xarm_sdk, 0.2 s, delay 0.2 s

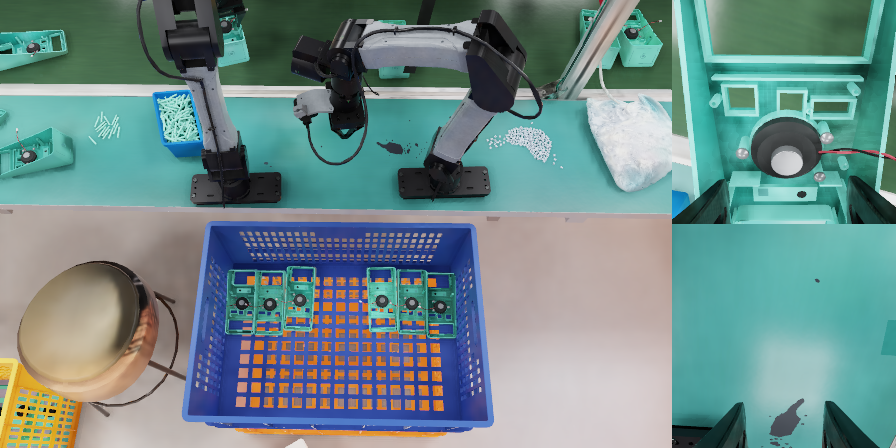R 85 -11 120, 1 5 -100, 99 12 1, 39. L 362 256 134, 9 3 -100, 29 -96 0, 58. Camera -547 -3 1057, 40 1 -92, -2 -100 -2
right.set_servo_cartesian([84.6, -10.7, 119.8, 179.3, -3.0, 97.2])
right.set_gripper_position(334)
left.set_servo_cartesian([362.3, 255.5, 133.8, -179.9, -5.5, 17.0])
left.set_gripper_position(502)

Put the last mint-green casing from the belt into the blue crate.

right.set_servo_cartesian([166.7, -33.4, 129.5, 179.9, -4.6, 62.0])
right.set_gripper_position(332)
left.set_gripper_position(604)
